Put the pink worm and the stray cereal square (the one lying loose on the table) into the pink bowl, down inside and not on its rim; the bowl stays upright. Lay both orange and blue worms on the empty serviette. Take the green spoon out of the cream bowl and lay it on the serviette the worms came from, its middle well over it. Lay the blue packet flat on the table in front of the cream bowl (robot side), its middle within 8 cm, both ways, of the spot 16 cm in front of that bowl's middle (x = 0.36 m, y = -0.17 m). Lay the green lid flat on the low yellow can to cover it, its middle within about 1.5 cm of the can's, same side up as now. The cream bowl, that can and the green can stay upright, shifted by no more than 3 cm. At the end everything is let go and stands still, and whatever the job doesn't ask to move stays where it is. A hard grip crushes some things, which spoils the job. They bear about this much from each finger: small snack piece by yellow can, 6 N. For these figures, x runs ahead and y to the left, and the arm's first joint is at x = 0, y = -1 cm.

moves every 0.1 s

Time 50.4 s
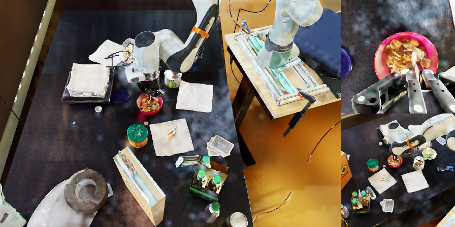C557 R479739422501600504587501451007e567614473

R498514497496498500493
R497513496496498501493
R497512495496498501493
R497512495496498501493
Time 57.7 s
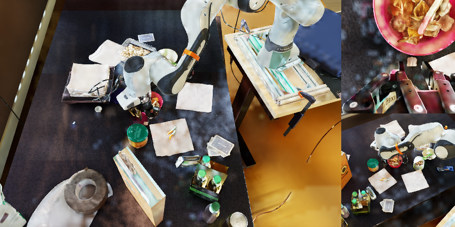C557 R472749401502600501598498482034e559634464

R501513499
R501510499
R500510499
R500510499
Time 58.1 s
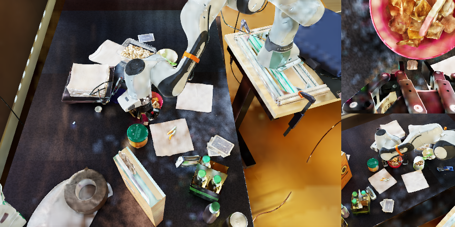C557 R473752401502600501598498482034e559635463

R499509499
R499508498
R499507498
R499505498
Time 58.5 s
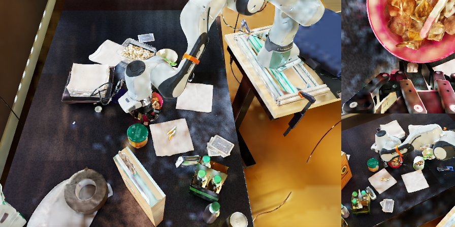C557 R473754401502600501598498482034e559636463

R498505498
R498504498
R498503498
R498502498
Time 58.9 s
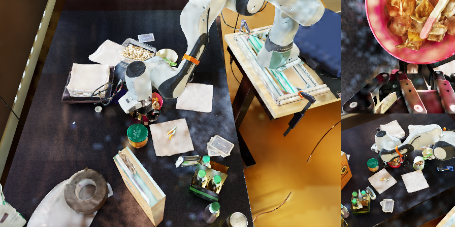C557 R473755401502600501598498482034e558636463

R498501498
R499501499
hold
hold
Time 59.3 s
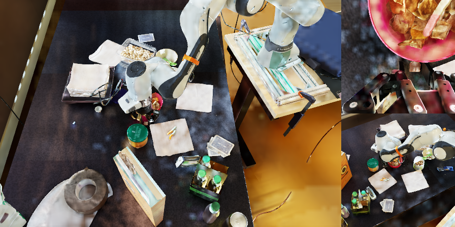C557 R472755400501600500598499482034e558637463

R502501501
R502500501
R502500501
R502500501
R502500501
R502499501
